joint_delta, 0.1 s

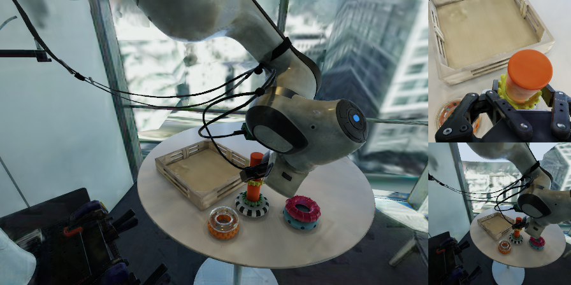R joints -13 37 -15 -104 57 115 47, 604 -139 120, 19 63 -75, 95 -31 -2, 65. Camera 207 -444 489, 55 69 -47, 78 -62 0

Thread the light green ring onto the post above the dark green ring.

R494534508513519521471470
